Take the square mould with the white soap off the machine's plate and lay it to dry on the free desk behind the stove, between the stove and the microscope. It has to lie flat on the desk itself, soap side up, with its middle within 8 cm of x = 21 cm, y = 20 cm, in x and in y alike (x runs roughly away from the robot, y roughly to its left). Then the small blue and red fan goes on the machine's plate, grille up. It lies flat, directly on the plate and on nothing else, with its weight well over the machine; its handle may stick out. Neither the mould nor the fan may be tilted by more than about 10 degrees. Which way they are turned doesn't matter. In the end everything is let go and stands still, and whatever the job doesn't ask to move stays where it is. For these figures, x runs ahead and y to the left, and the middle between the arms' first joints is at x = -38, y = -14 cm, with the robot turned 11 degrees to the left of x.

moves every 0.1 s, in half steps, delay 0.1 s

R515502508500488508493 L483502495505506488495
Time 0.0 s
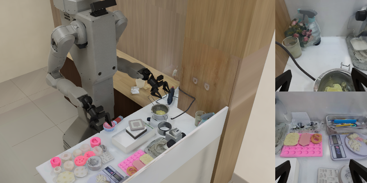C534 R450790567560539430425498434089e349776688 L547786651565536433427502431089e433777764

R530502511499478518493 L466504490509514478495
R548504519498464528482 L441512487515524468486
R557496517496456534487 L434516489522528461490
R563496520498450538480e457508342 L427518485523530456484
R566498520496448543488e467502319 L429516486522530458490
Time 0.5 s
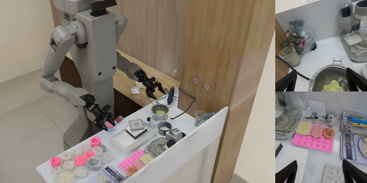C534 R458793573567552447445488418065e342777673 L535787648561528426421528445071e437773775

R570500521495444544480e479494297 L429516486522530458484
R573500521495442547487e494482275 L430514485521530457491
R573504521495438550480e525484288 L430516485521530457485
R576502518494436554488e597518369 L433518485521530457490
R579500518496434555480e625520384 L434526480521530457490
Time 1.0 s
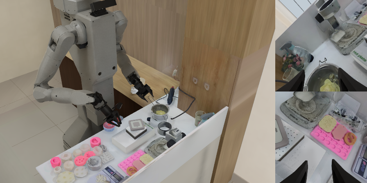C534 R471794580566569472483477404032e340777642 L518791644550521416428564473046e448767789

R588502526497434557487e640512370 L435530476521528457500
R598506538501428561484e644492339 L439538469521528457500
R602504531497426562491e653474314 L445540466519530455500
R607510525495422568490e671458307 L450544466519528455500
R616520527495416574500e692444304 L450548466519528455500
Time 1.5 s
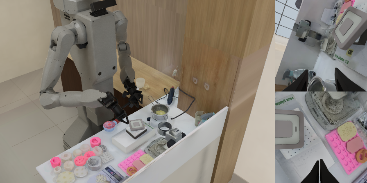C534 R484796587554584493521478405001e356779626 L500800638535521409455589503040e460766792

R627532527492410580500e720432308 L447546463519528458500
R639542529491404584500e749420318 L447546463519528458500
R633540524491408581500e747414333 L465534471514522464500
R625538517490412580500e742408347 L478524477510516474500
R607528511488426570500e712416371 L494510489504506487500
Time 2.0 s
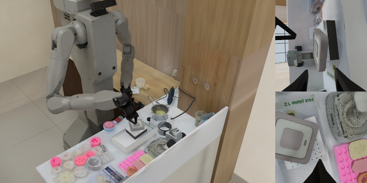C534 R496801593536593507552486415000e373775610 L486812630521526406489596524039e471769787

R585518499487438559500e680422391 L503500494500502494500
R566508490487452550500e649432411
R550500481488464537500e616442429
R539492478490476526500e584456449
R527488479492486515500e555470469
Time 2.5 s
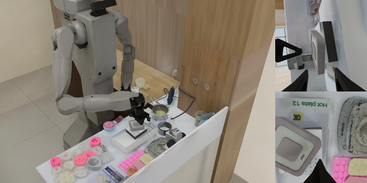C534 R505806596511599511574499432000e391769598 L486812629521526406493596526039e472770786

R519486485496496502500
R510492495
R504500501
hold
R504496498
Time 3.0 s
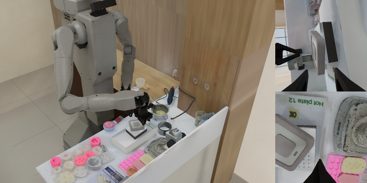C534 R508804594507599509576501435000e397766595 L486812629520526406493596525039e473770785

R503498500
R501498499
R501512499 L502508489
R503524500 L503518476
R503536500 L505520464
R502540507e499500499 L505512456
R503540508e500498497 L505504453
R500540503 L506500452
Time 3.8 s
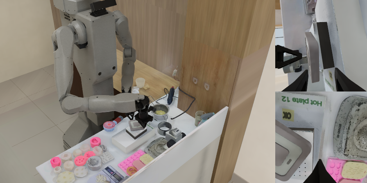C534 R509812595507599509577500436000e397767596 L488817624521527406494596526039e473773780

R501528490 L505498462
R501522496 L503498473
R495512506 L499498486
R491504516 L497502494
R484500521e483496489 L496502496
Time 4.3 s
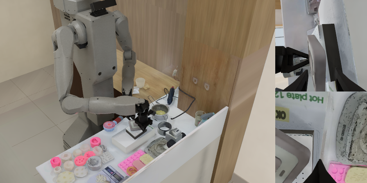C534 R508817594506599508576500436000e396767597 L489816617521526406494597525039e473776774

R480500522e478496488 L496500496
R473502518 L496500496
R471500520 L497498497
R475502518
R481504515
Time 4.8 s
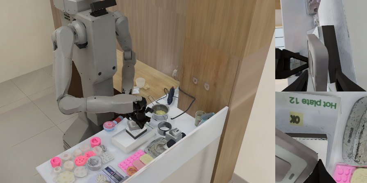C534 R505816599508599508576499436000e392767596 L489817617521526406493597525039e473776774

R489504509
R493502505
R494502503
R494502503
R496502502
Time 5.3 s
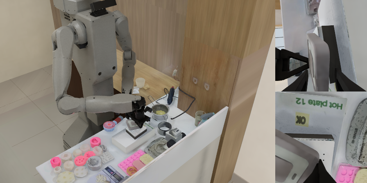C534 R503816600508599508576499435000e391767596 L489817617521526406493597525039e473776774

R496502502
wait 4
R505496494 L500500500500500500461
R512492490 L501500501500500500461
R506458484 L500500500500500500476
R496430483 L501504501501500499485
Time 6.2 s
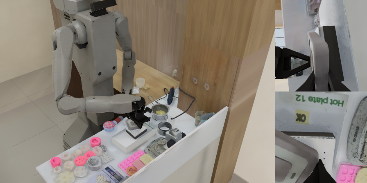C534 R502816599506599508576501435000e390767595 L488816617521525406494597525016e473776774

R457418464 L501504501503500500485
R422426440 L500504503501500501485
R389448420e384448437 L500480503
R373472420e371442445 L500456503
R366474424e365438455 L520426493
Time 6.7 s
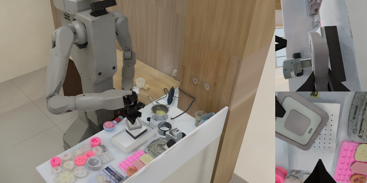C534 R488801591507599509576501435000e377759586 L488814616521527406493596526015e473776774

R358468422e354434464 L540408485499500499487
R376468428e373436471 L536434490496500496488
R394474436e391438477 L521456489493500496488
R433484458e433458485 L503484497
R472492477 L496496502
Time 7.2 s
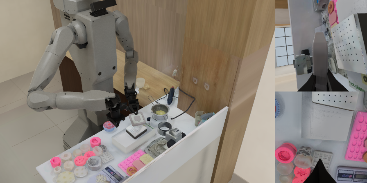C534 R464797579506599509576502435000e354748579 L494802614521528406493596527013e477776774

R504494496 L497494500
R511494502 L497490500
R510494501 L499492499
R507496498 L499494499
R504496498
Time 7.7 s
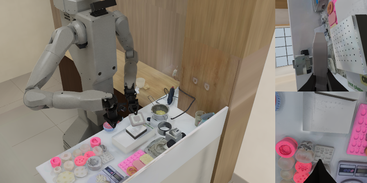C534 R462796577506599508576501435000e350746579 L494802615521527406493596527013e478775774

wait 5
L523492510
L546484520503498500490
L582474534507496501490
L602470542510496501490
L612470534510496501490
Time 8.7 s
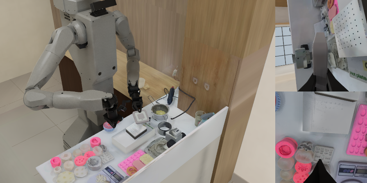C534 R462796577506599508576501435000e350746579 L503799619521530407491595529013e482773777

L614476526511496499490
L615488507514496502490
L620490496513496501490
L625492487513496501490
L628494487514494502490
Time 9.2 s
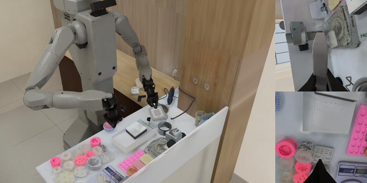C534 R462796577506599508576501435000e350746579 L530795623523541411487591539013e496768777

L628498481514494502490
L626502477514494502490
L614520463516494501490
L605538453517492502490
L591556439517492505490
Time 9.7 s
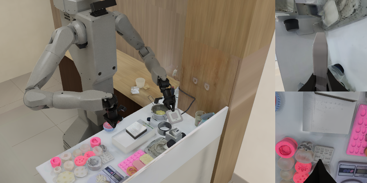C534 R462796577506599508576501435000e350746579 L559799618525553419483585551013e509768765

L570566432516494506490
L558578434512496505490
L554582441510494504490
L539574457506496503490
L523564469
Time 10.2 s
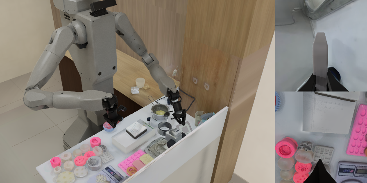C534 R462796577506599508576501435000e350746579 L574819605526564428477577560013e514771744

L508542483
L503532494
L501520496
L501518496
L499516501509498502514
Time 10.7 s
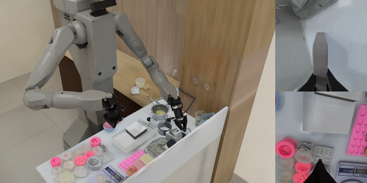C534 R462796577506599508576501435000e350746579 L576828603526564428477577560013e513773738

L495520506516498506507
L491524510520500508509
L493518507517500508500
L496518507517500508507
L499516504517498508505
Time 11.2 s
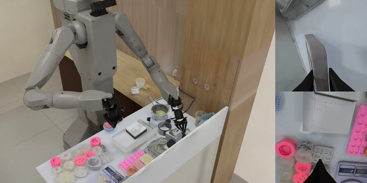C534 R462796577506599508576501435000e350746579 L575832605523573436474568569023e515772736

L500516503519498506509
L499516501519500506507
L499516499517500508511
L501514496516498506508
L503512494516498506514
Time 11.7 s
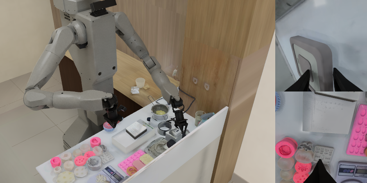C534 R462796577506599508576501435000e350746579 L575836607519584449471555578037e517771731

L501512493517500508510
L499506499510500504506
L497500503
L494498513
L493504523
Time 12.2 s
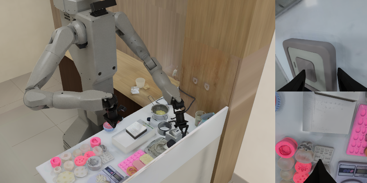C534 R462796577506599508576501435000e350746579 L574838606516588455470547583047e518770726

L498508523
L502508515
L505504507
L503502506
L502502504
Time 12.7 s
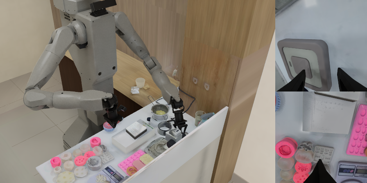C534 R462796577506599508576501435000e350746579 L573838608516588456470547583047e518771729

hold
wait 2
R497508530500500500514 L501482499
R493514561501498499511 L503462497
R488522603504494498528 L508426491
R481534631506492500519 L511404488
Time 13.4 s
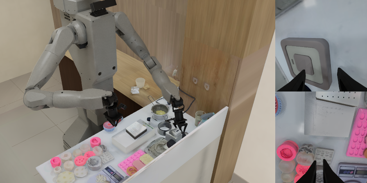C534 R462796583508599508576499436014e350747580 L572835609515589457469546583047e518770730

R481536640506492500529 L510392492
R482530638504492498520 L510388498
R483534631504492498529 L501394514
R485540630504492498520 L496402526
R484558621504494498511 L495420523
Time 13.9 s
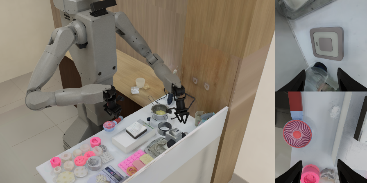C534 R458804615509599511581500441058e347755589 L573810609516589456469546583047e524766733

R486572617504494498500 L495444520
R487566588e487552577 L496476513
R489552566504498501500e486546574 L497496506
R496528534
R495512517
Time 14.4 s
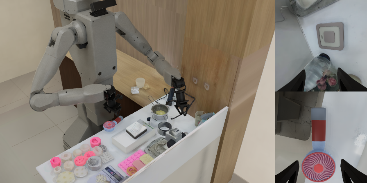C534 R455818637509599514583500444063e345764602 L573799612516588455469547582047e526764738

hold
R498500496
hold
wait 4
R505520507
R509540514
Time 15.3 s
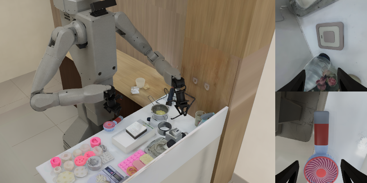C534 R455819638510598514583500444063e345766605 L573799612516588456469547583047e526764738

R514558518e504534558
R510566528e502540575
R504570531
R500570524
R499550510
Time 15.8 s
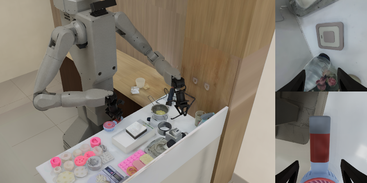C534 R457833640510599514583500444063e345772615 L573799612516588456469547583047e526764738

R502532504e498516544
R503514503501500499460e497514536
R505504513501502499460
R497502519504500501460
R500500506501500501467
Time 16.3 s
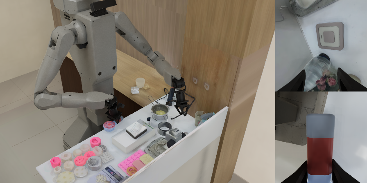C534 R457839639510599513583499444034e345774621 L573799612516588456469547583047e526764738

R502500504501500501467
R502498504500500500467
R502474504
R502450504
R503414503e498496493
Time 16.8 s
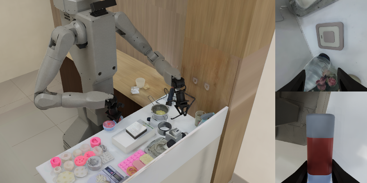C534 R457837641509599515582501443034e345774621 L573799612516588456469547583047e526764738

R505390491e502496486
R507426490
R504472496
R498502493
R496504496
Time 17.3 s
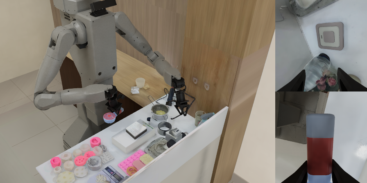C534 R458821641510598514583500444034e346773619 L573799612516588456469547583047e526764738

hold
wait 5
R514472491
R527444482
R559428459
R582428440
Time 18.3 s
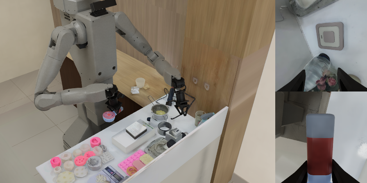C534 R459816640507599516583503444034e349773616 L573799612516588456469547583047e526764738

R599450430
R606470429
R604484430
R602486433
R603496434
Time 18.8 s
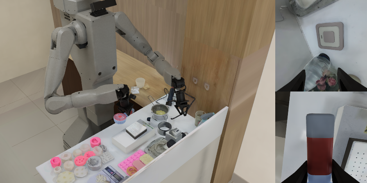C534 R480808623508599514582501443034e369774607 L573799612516588456469547583047e526764738

R603506434e593484466
R581518449e572482468
R562526456
R533524476
R513522498
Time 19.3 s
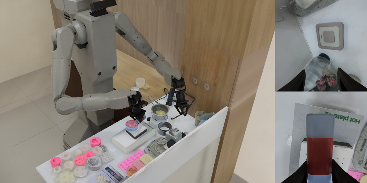C534 R499812609510599512582499443034e386771602 L573799612516588456469547583047e526764738

R502514510e502494489
R502514507e501490484
R500508500
R501502493
R500502494
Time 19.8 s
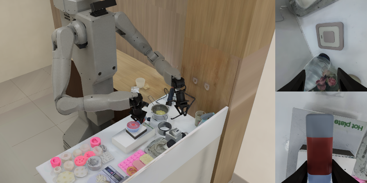C534 R500815611510598515583500444034e387771601 L573799612516588456469547583047e526764738

R500502494
R500502497
hold
hold
R499502499501500501529
R499502499500500500529
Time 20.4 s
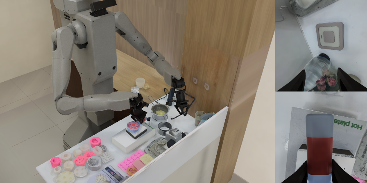C534 R500815611510598515583500444034e387771601 L573799612516588456469547583047e526764738

R499502499500500500527
R500498503500500500508
R503496503
R501498501
hold
R500466503
R501434501
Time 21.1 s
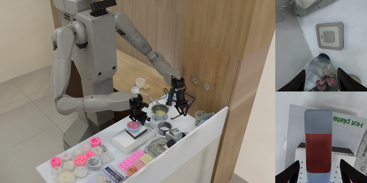C534 R500815610509599515582501443061e387770599 L573799612516588456469547583047e526764738

R487398491
R469384475e478446423
R426404460e432438417
R395428440
R397460450e398448448
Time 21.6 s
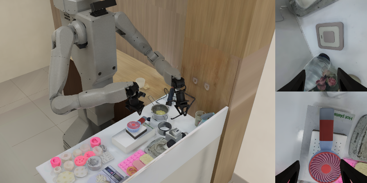C534 R493792608511598515583499444061e382762588 L573799612516588456469547583047e526764738

R412478469e413450456
R454490482
R485494489
hold
hold
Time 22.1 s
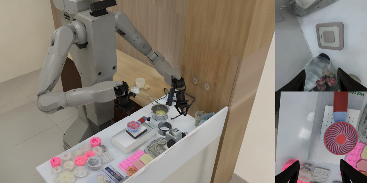C534 R478788601509599514582501443061e368754581 L573799612516588456469547583047e526764738

hold
hold
hold
hold
hold
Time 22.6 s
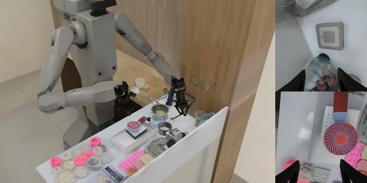C534 R478788601509599514582501443061e368754581 L573799612516588456469547583047e526764738

hold
hold
hold
hold
hold
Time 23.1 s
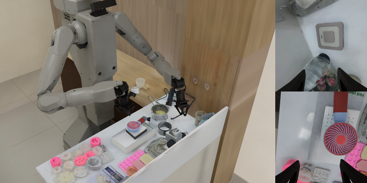C534 R478788601509599514582501443061e368754581 L573799612516588456469547583047e526764738

hold
hold
hold
hold
hold
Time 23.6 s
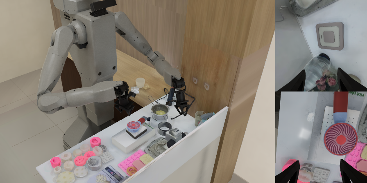C534 R478788601509599514582501443061e368754581 L573799612516588456469547583047e526764738

done
